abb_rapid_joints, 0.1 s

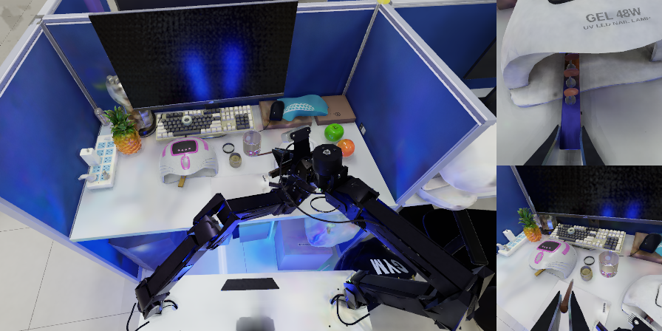R joints 35 67 63 -12 -1 9, 335 -69 316, 77 56 -30, 54 -82 -17, 6. L joints -59 141 106 -8 -34 -27, 409 -168 29, 78 -21 -59, -26 -96 0, 17. Camera -103 26 886, 57 -2 -82, -3 -100 0
T_ROB_R: MoveAbsJ [35.3,67.1,62.7,-11.5,-1.3,8.6], vmax, fine, tool0;
T_ROB_R: g_MoveTo 5.8;
T_ROB_L: MoveAbsJ [-59.3,141.1,106.1,-8.1,-34.3,-27.0], vmax, fine, tool0;
T_ROB_L: g_MoveTo 17.5;

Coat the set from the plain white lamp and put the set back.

T_ROB_R: MoveAbsJ [34.4,73.3,64.9,-6.6,-2.5,8.1], vmax, fine, tool0;
T_ROB_R: g_MoveTo 0.0;
T_ROB_L: MoveAbsJ [-60.0,135.9,96.1,-1.2,-31.9,-24.5], vmax, fine, tool0;
T_ROB_L: g_MoveTo 0.0;
